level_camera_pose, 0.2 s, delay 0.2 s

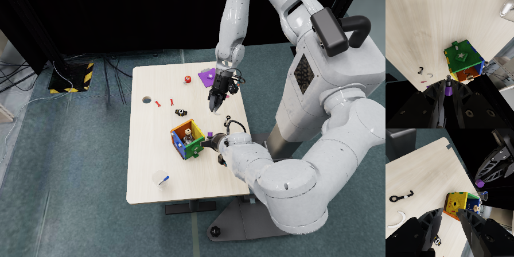R 86 898 624, -22 79 -57, -56 -58 -59, 34. L 71 897 475, -29 77 57, -96 -21 -21, 9. Camera 1071, 0 86 50, 100 0 0
R521724406478579443444442441034 L518724369471577557404479479009

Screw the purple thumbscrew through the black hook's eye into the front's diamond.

R513720397477572435425444464035 L510717367465566567408461491000
